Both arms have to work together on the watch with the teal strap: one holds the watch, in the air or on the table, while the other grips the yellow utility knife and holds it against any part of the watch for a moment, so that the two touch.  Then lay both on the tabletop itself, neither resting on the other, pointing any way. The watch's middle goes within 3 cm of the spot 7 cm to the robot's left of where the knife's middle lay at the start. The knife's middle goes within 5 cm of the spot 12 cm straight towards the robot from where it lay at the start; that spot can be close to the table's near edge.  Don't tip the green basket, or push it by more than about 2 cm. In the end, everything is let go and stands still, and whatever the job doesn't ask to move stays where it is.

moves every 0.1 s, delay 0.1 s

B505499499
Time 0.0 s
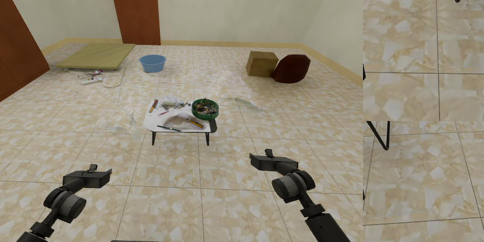C542 R605667372503565576600501495086e607630247 L401686358499570572600503499086e397633235 E500541

R501503498 L502498501 B510498499
R501503498 L502498501 B514498499
R501502498 B518497500
B519496500
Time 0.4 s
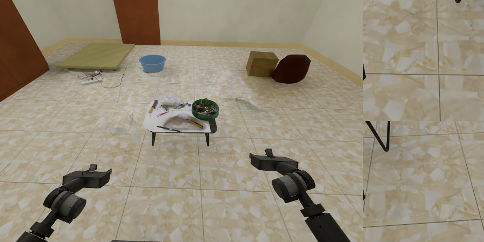C542 R605667372503565576600501495086e607630247 L401686358499570572600503499086e397633235 E500541

B519496500
B519495500
B519495500
B519495500
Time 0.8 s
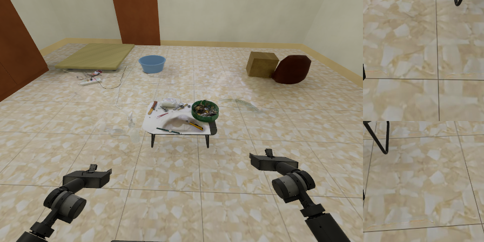C542 R605668372503565576600501495086e607630247 L402686358499570572600503499086e397633235 E500541

B519495500
B519496500
B519496500
B519496500
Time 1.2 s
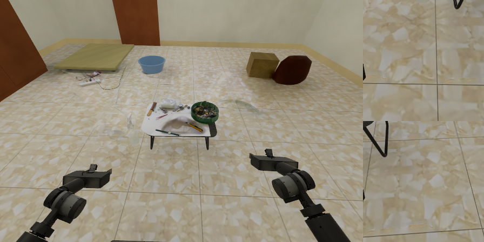C542 R605668372503565576600501495086e607630247 L402686358499570572600503499086e397633235 E500541

B519496500
B520495500
B520495500
B520495500
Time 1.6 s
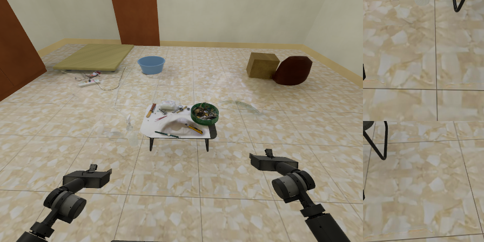C542 R605668372503565576600501495086e607630247 L402686358499570572600503499086e397633235 E500541

B519495500
B519496500
B519496500
B519496500
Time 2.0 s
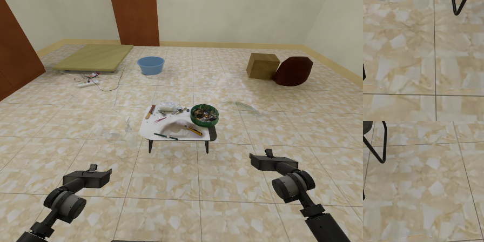C542 R605668372503565576600501495086e607630247 L402686358499570572600502499086e397633235 E500541

B519496500
B519495500
B519495500
B519495500
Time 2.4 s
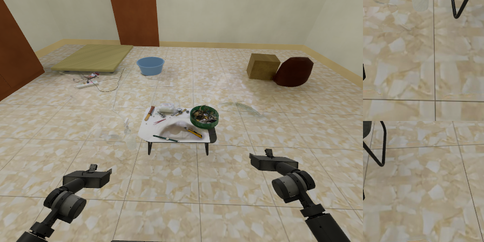C542 R605668372503565576600501495086e607630247 L402686358499570572600502499086e397633235 E500541

B519495500
B519496500
B519496500
B519496500
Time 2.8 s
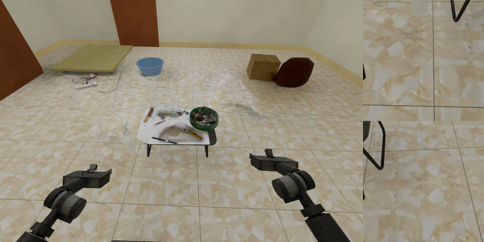C542 R605668372503565576600501495086e607630247 L402686358499570572600502499086e397633235 E500541

B519495500
B519495500
B520495500
B520495500
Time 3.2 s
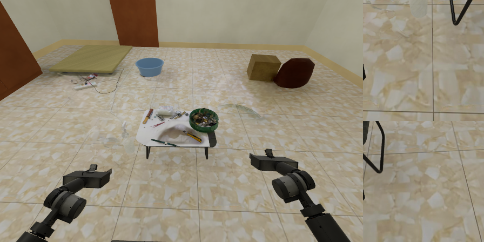C542 R605668372503565576600501495086e607630247 L402686358499570572600502499086e397633235 E500541

B520496500
B519496500
B519496500
B519496500
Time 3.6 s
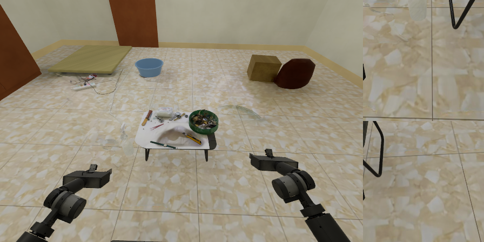C542 R605668372503565576600501495086e607630247 L402686358499570572600502499086e397633235 E500541

B519495500
B519495500
B519495500
B519495500
